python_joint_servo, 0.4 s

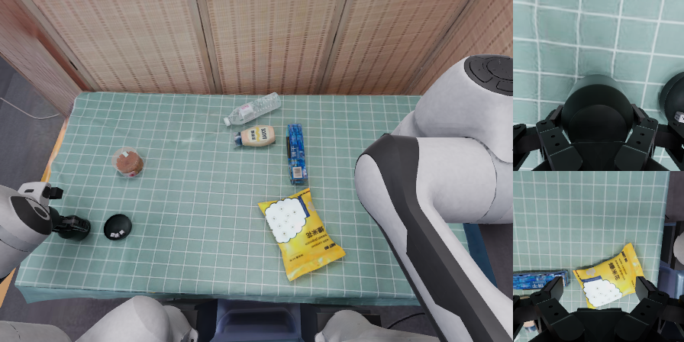R joints 0 -41 -1 -153 -1 112 45, 330 -253 322, -1 -1 -100, -100 0 1, 85. L joints 44 13 5 -151 -4 163 4, 276 570 38, -1 -1 -100, 6 -100 1, 71. Camera 130 -13 872, 38 2 -92, 2 -100 -2
right.servo_j([0.004, -0.714, -0.015, -2.668, -0.015, 1.950, 0.785])
right.gripper.move(0.085)
left.servo_j([0.763, 0.233, 0.080, -2.631, -0.072, 2.852, 0.065])
left.gripper.move(0.071)

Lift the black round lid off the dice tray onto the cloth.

left.servo_j([0.770, 0.267, 0.075, -2.605, -0.072, 2.867, 0.067])
left.gripper.move(0.031)
